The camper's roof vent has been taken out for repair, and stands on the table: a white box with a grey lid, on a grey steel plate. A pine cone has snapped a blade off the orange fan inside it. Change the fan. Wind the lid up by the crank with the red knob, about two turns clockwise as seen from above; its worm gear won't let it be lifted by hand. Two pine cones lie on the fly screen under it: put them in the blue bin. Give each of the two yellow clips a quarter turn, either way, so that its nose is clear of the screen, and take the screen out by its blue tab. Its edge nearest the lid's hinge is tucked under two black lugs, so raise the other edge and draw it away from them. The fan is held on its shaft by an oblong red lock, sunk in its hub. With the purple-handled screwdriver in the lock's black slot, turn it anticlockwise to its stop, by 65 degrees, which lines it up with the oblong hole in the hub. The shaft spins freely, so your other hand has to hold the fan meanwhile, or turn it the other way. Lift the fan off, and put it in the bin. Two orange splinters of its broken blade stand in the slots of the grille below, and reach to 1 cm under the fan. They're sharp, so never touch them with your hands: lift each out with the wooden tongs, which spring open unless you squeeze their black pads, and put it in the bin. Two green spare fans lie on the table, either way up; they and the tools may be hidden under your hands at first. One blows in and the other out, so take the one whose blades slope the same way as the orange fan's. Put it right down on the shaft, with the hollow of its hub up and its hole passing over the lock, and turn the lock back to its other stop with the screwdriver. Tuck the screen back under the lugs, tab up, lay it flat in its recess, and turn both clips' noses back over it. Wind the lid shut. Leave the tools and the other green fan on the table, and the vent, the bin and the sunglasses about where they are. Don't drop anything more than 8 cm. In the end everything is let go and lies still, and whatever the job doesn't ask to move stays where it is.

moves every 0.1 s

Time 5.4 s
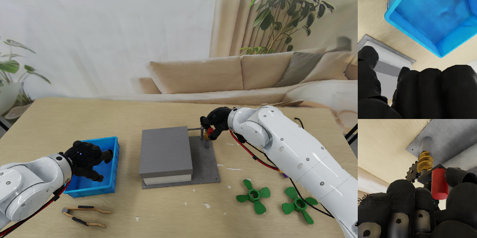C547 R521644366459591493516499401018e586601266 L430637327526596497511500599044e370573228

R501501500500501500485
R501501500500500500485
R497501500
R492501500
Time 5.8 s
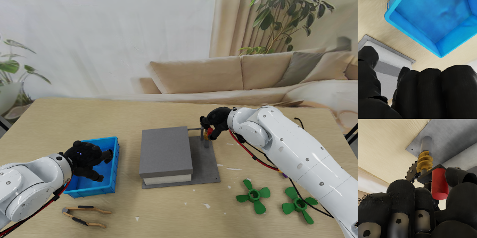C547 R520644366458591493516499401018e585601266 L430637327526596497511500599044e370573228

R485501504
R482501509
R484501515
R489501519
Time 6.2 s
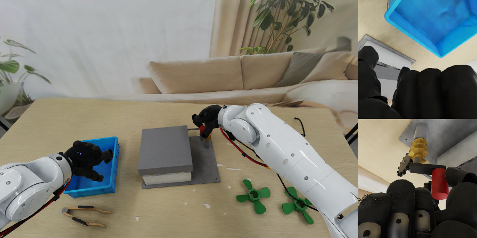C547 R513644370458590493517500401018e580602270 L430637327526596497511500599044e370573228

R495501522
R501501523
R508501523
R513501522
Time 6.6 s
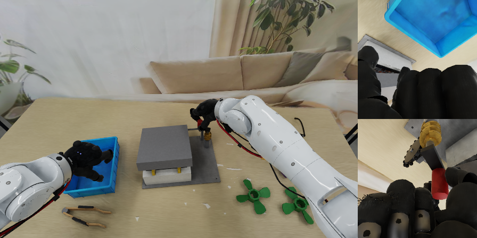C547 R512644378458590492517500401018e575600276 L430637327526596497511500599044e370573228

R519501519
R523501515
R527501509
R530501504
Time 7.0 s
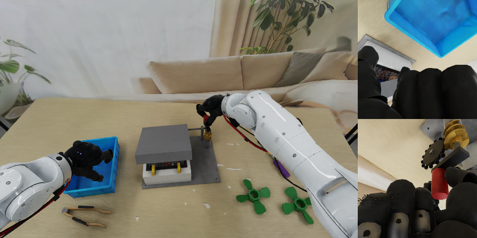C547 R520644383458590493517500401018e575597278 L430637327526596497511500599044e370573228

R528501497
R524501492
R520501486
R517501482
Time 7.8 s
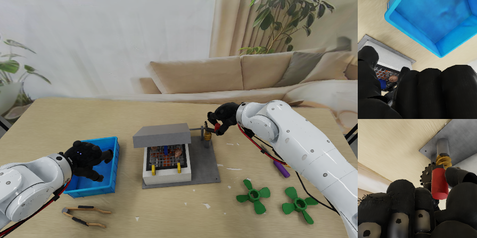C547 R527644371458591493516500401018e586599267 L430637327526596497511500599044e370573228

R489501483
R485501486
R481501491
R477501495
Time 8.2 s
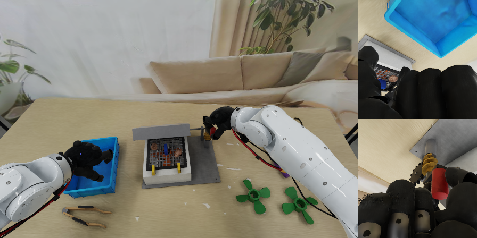C547 R523644367459591493515499401018e587601265 L430637327526596497511500599044e370573228

R475501502
R478501509
R485501515
R489501519
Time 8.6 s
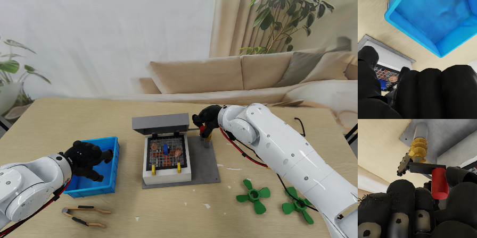C547 R513644370458590493517500401018e580602270 L430637327526596497511500599044e370573228

R496501522
R501501524
R508501523
R513501522
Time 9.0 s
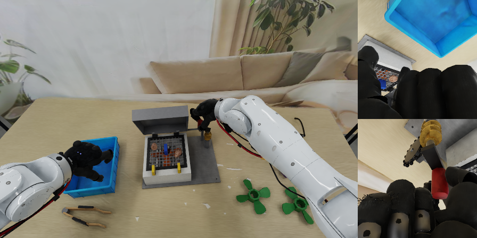C547 R512644378458590492517500401018e575600276 L430637327526596497511500599044e370573228

R519501518
R523501515
R527501509
R529501504
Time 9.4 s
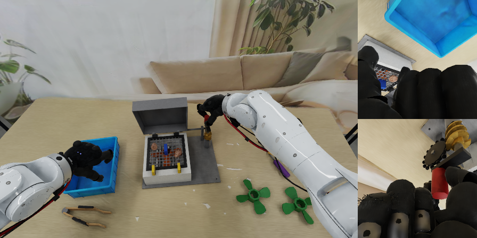C547 R520644383458591493516500401018e575597278 L430637327526596497511500599044e370573228

R526501496
R523501492
R520501486
R517501482
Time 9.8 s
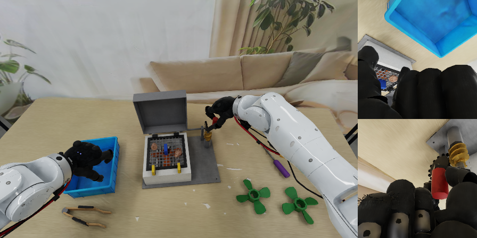C547 R527644379458590493517500401018e581598274 L430637327526596497511500599044e370573228

R511501480
R506501479
R500501479
R495501479
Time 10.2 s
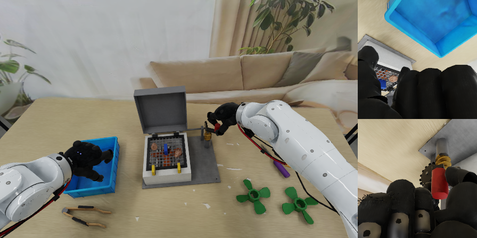C547 R527644370458590493516500401018e586599267 L430637327526596497511500599044e370573228

R490501483
R486501486
R487501492
R487501496
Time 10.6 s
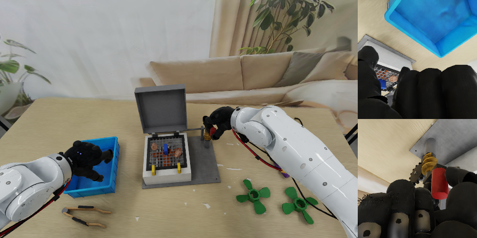C547 R522644366458591493516500401018e586601265 L430637327526596497511500599044e370573228

R492501498499500500528
R496501499500500500528
R500501500500500499519
hold
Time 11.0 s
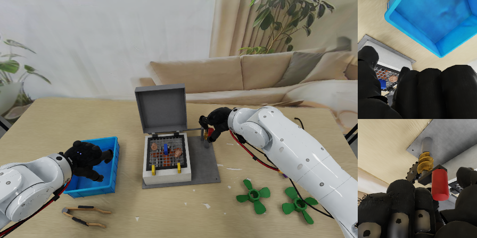C547 R521645366459591493516499401038e586601266 L430637327526596497511500599044e370573228

hold
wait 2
R500477500
R500455500
R500461503
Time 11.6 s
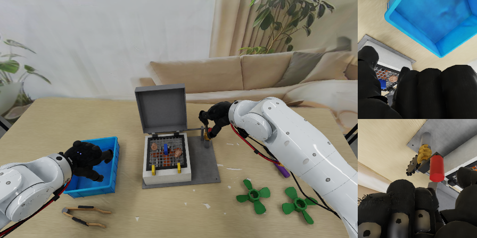C547 R520637365459591491516497401039e587600267 L430637327526596497511500599044e370573228

R501484503
hold
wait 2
R521489494499512499500 L518505518499509498500
R539476488499524498500 L536509535498517496500
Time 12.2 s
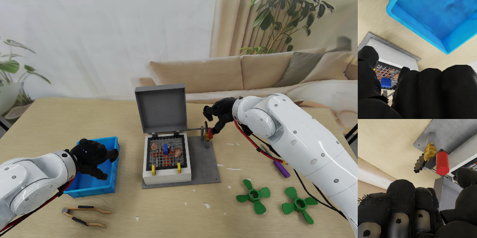C547 R526631365459591497503498400039e589599265 L435639331528596493521501598044e373578233

R540481487500523498500 L541510546499519494500
R533493487500519499500 L541510547498519494500
R538511485499523498500 L540511547498519495500
R544520485499526498500 L540511548498519495500
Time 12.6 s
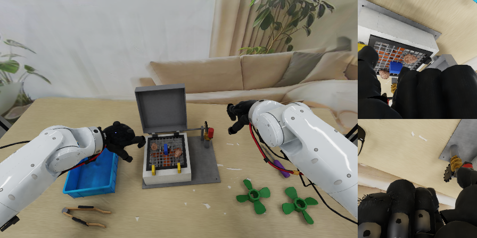C547 R543629360463592510468498405039e596599256 L454643348532593481549500587044e387592254

R550535481498530498500 L540512547498519495505
R557544480498534497500 L540512547497519495505
R555551478497533497500 L522508529498510498500
R552552479497531497500 L503503511
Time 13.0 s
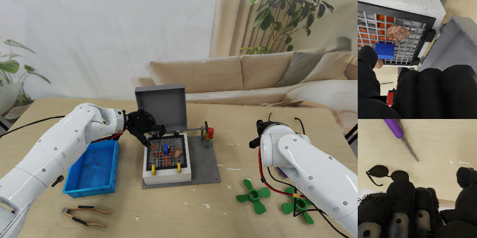C547 R566646353475594525428499431039e596602247 L467646362532591473566499575045e402593273

R548550481497529498500 L496503501
R545548482497527498500e476524488 L499502500e495493503
R545546484497527498500e466530488 Le494492503
R544547483497529500500 L498502500
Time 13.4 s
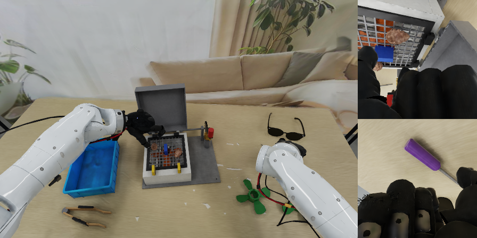C547 R583662347488595529409500459039e589610243 L466646362531591473566500575045e401592274

R526529489498517500500
R507512494499506501500e486509496
Re494504498
hold
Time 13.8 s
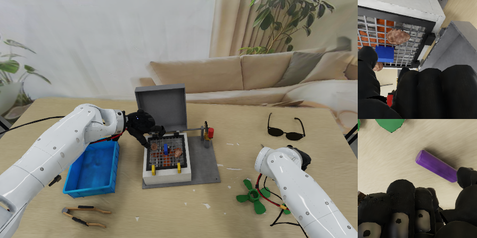C547 R589669344492595530403500474039e581615242 L466647362532591472566500575045e401592274

hold
hold
hold
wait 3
L500514500
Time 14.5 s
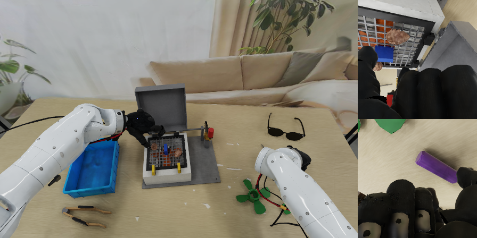C547 R589669344492595529403500474039e581615242 L466646362532591473566500575045e401592274

L500529500
L501528497498499500500
L501523496
L502521499
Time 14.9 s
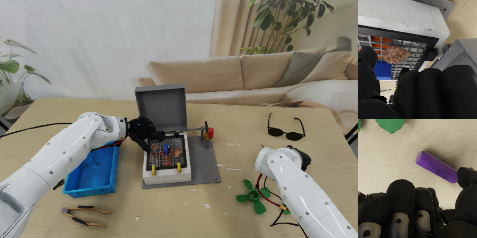C547 R589669344492595529403500474039e581615242 L466655362532591473565499576045e404593275

L502515498499500500460
L501506498499500500460e499497502
L501501499500500500486e498497502
L499501500500501501486
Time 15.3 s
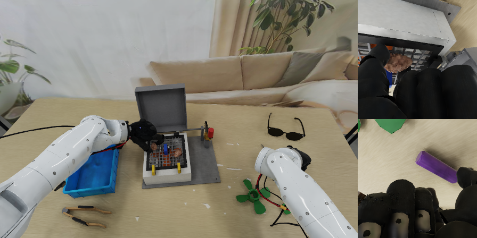C547 R589669344492595529403500474039e581615242 L466659362532590472565500576025e404593276

L500501500500501500486
L500489500
L500478499
L501471500
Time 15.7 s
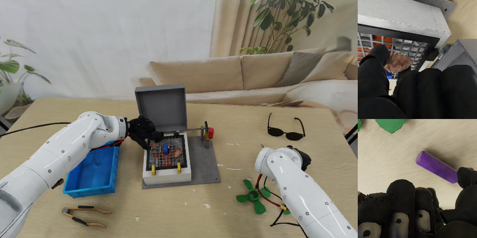C547 R589669344492595529403500474039e581615242 L466653362532590472565500576025e403592275

L502472499
L502483499
L501493500
hold
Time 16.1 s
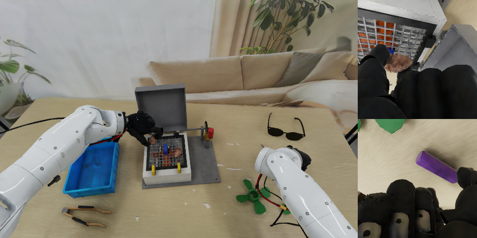C547 R589669344492595529403500474039e581615242 L466648362532590472566500575025e399591274

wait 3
L472501499502498503490
L445503498504495506490
L430506496504494507490
L435505495504495506490
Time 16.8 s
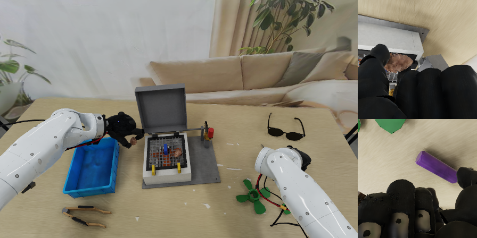C547 R589669344492595529403500474039e581615242 L445648362527594479561500579025e391587268

L434505495504495506490
L433506495504494506490
L433506496504494506490
L433506496504494507490
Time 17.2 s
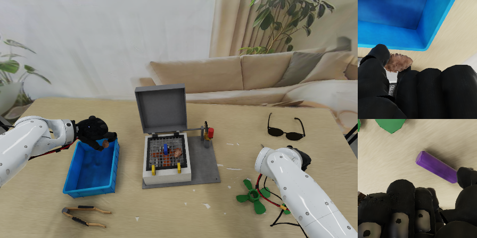C547 R589669344492595529403500474039e581615242 L421650361520597486556500583025e383583262

L446515497503495505490
L459524497502496504490
L477541496501498502490
L491552497
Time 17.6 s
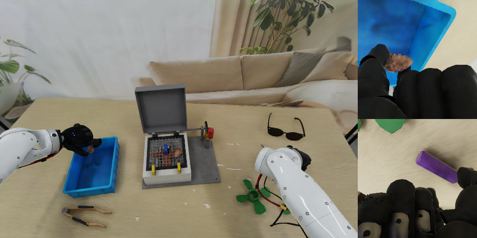C547 R589669344492595529403500474039e581615242 L403661360515599492552499585024e383583261

L499550497
L497540499
L497522500499499501518
L498508499499499501518
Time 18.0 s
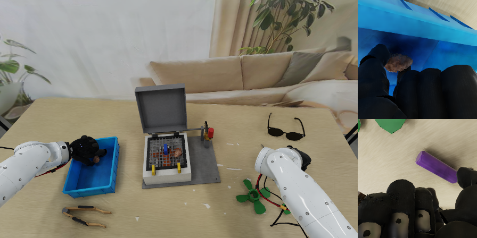C547 R589669344492595529403500474039e581615242 L403674360515598491552500586029e389588266

L499500501500499500510
hold
hold
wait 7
L501478500
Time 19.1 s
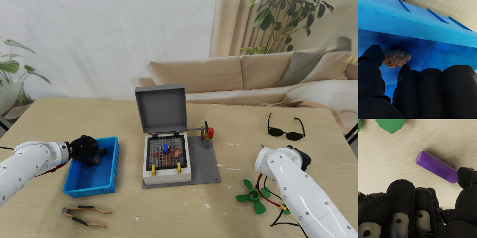C547 R589669344492595529403500474039e581615242 L403673360515598490551501586035e388587265

L501455500
L506443502502500499500
L514446501501499499500
L530462498500495498500
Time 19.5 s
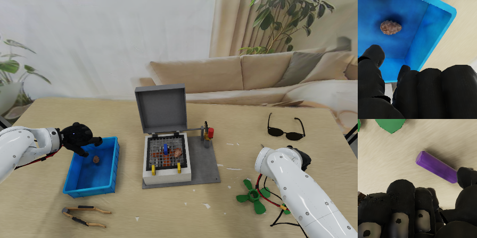C547 R589669344492595529403500474039e581615242 L404656360516598491548501588035e380582258

L543473497501491497500
L557484493500488495500
L562486494500486494500
L566488494500486494506
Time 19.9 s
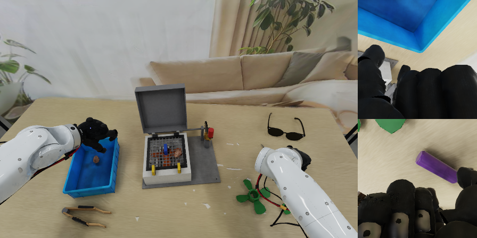C547 R589669344492595529403500474039e581615242 L426647359524597495526498596036e380585253

L567488493500486494506
L567490493500485494500
L567493494500485494500
L566498493500485494500
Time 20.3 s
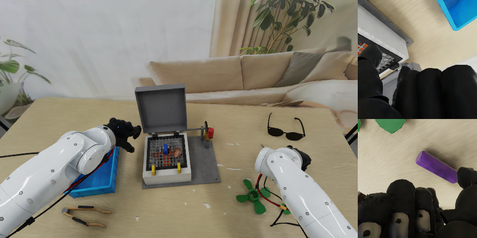C547 R589669344492595529403500474039e581615242 L451644357531595502502498600039e390595255

L565499494500485494500
L566501494500486494505
L566502495500485494505
L565505495499485494500
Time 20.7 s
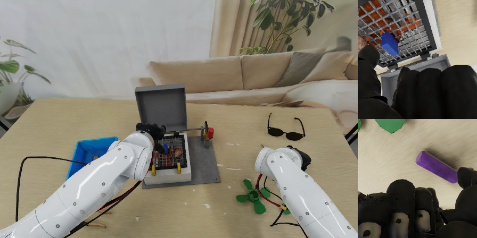C547 R589669344492595529403500474039e581615242 L473645354537593509480498598043e406605259

L564505495499485494500
L537503497500491497500
L513501499e514505499
L497500502e503502497
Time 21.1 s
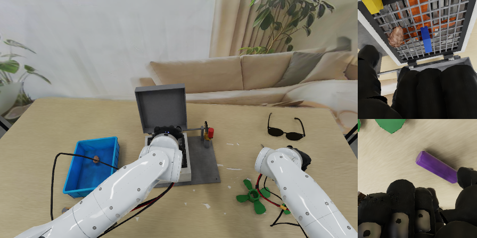C547 R589669344492595529403500474039e581615242 L489646353540591514467500594043e421610262

hold
hold
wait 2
L501515501
L502530501
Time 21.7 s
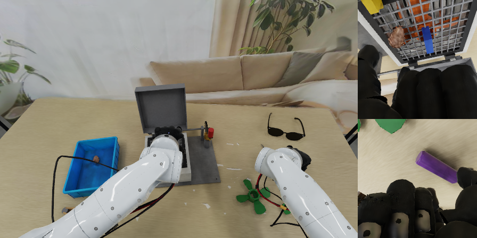C547 R589669344492595529403500474039e581615242 L490649354540590515467499594043e422610261

L500528499
L499521499
L501518501e511506490
L501514499499500500462e510506491
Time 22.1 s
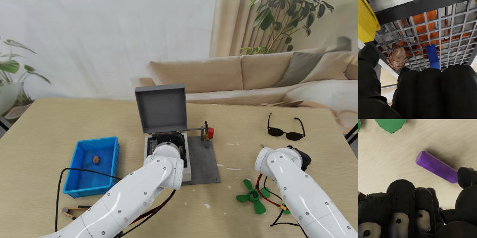C547 R589669344492595529403500474039e581615242 L490658353540591514467500595033e425612258

L499507498499500500462
L499500500500500500488
L500500500500500500488
L500500500500500500488
L500489500
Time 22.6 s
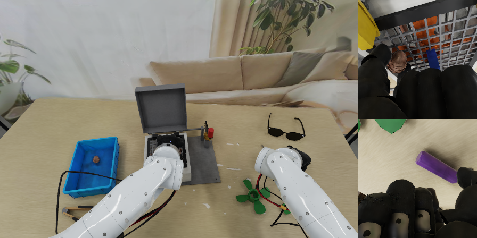C547 R589669344492595529403500474039e581615242 L490658353540591513467501595023e425613257

L500478500
L501469503
L502468502
L501481502e501500502
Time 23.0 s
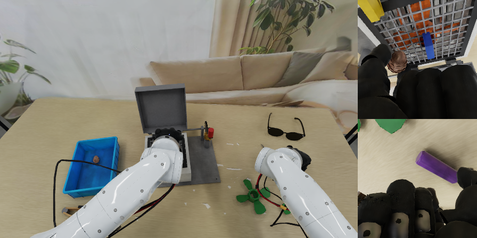C547 R589669344492595529403500474039e581615242 L490648353540591513467500595023e424611259

L501492502e503501498
hold
hold
hold
L481488500
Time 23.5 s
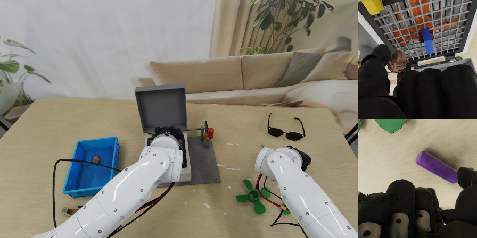C547 R589669344492595529403500474039e581615242 L489647353540591513468501595023e423611259

L460476502500501501490
L451476505501501502490
L458483504
L453494502499501501490
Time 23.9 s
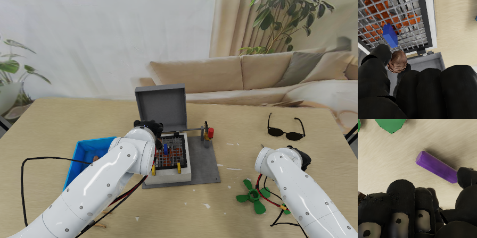C547 R589669344492595529403500474039e581615242 L471640354539592512470501595023e410608256

L445499504499502502490
L432506505500501503490
L426511505500501503490
L426515504500501503490
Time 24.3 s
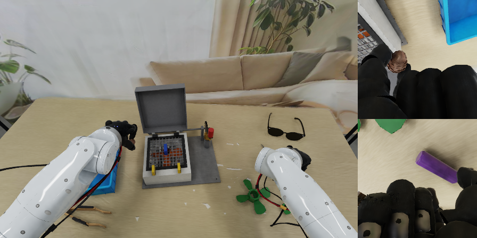C547 R589669344492595529403500474039e581615242 L445643356536593510473500596023e396603250

L430516505500501502490
L435517503499501502490
L436517503
L450523503499500502490
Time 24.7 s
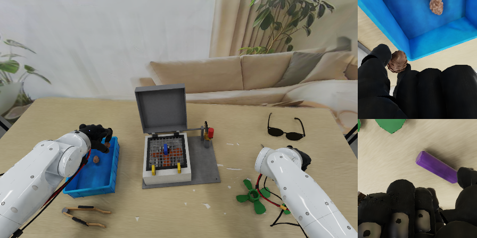C547 R589669344492595529403500474039e581615242 L421649359534593509476500597023e388598244

L460530502
L478540500
L489548499
L499545498
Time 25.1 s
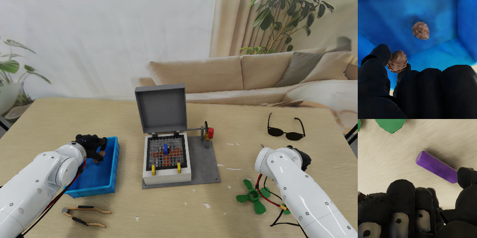C547 R589669344492595529403500474039e581615242 L413665359534594508476500597023e390600244

L499535499
L498518501500500501519
L499506501500500501519
L500498503501500500511
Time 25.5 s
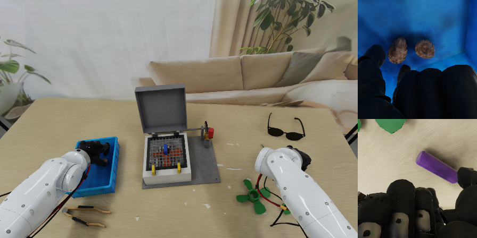C547 R589669344492595529403500474039e581615242 L412672358533594508476501597034e393602245

L501498502
L501499502
L500499501
hold
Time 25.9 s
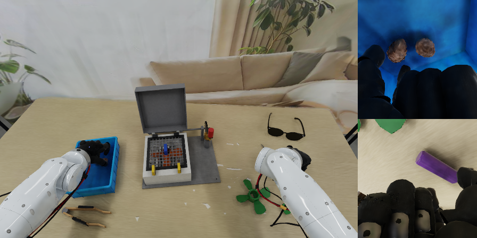C547 R589669344492595529403500474039e581615242 L413672359533594508476500597035e392601245

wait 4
L500477500
L500455500
L505447501502505501500
L511453497502509502500
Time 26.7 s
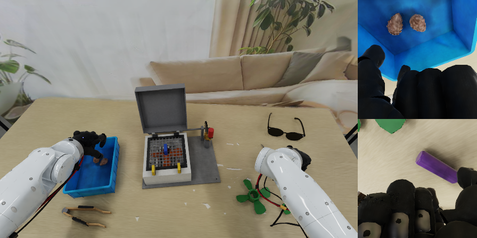C547 R589669344492595529403500474039e581615242 L413656359533594508479499598035e387597244

L521471490502518503500
L530484486503525504500
L535496482503530506500
L538498481504533507500
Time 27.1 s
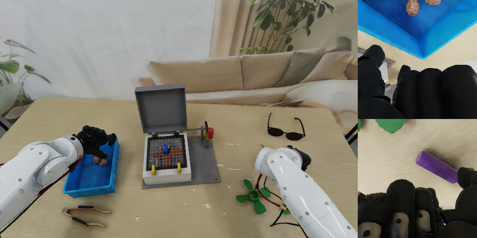C547 R589669344492595529403500474039e581615242 L426650353528596501517494598035e382591243

L538497482504533506500
L538496483504533506500
L538496484504533506496
L538496484504533506500
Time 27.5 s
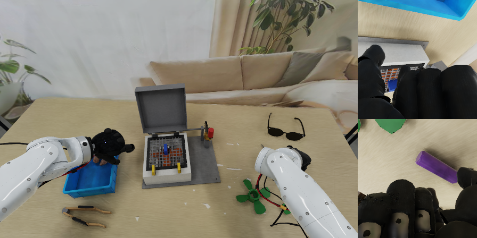C547 R589669344492595529403500474039e581615242 L441648345518598496562492578035e381588248

L537496484504532506500
L538496484504532506500
L539496484504533506500
L539495484504533506500
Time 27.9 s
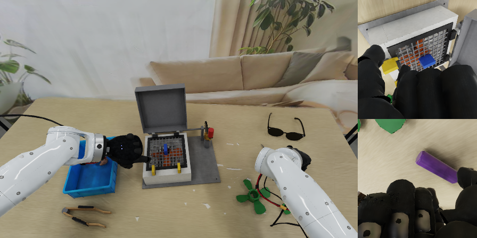C547 R589669344492595529403500474039e581615242 L457646338507600497592495540035e383587257

L539495484504533506500
L539495484504533506500e512485539
L523498491502519504500e507487526
L506500498500505502500
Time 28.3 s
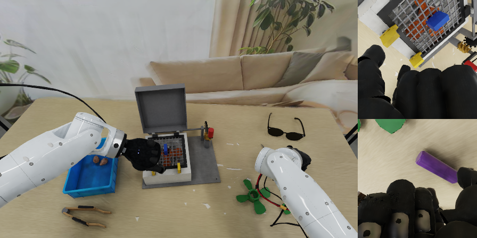C547 R589669344492595529403500474039e581615242 L469644333501600500600499506035e387583268

L498502501
hold
hold
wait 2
L500516499
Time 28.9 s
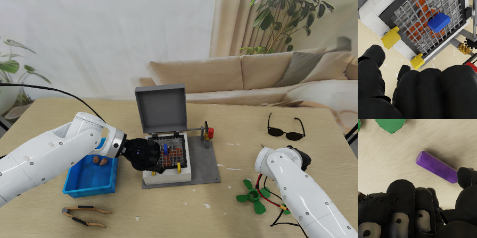C547 R589669344492595529403500474039e581615242 L468645333500600500600500506034e387583268

L499531499501500500500
L499533496
L499526496
L500513498500500499467e501498503
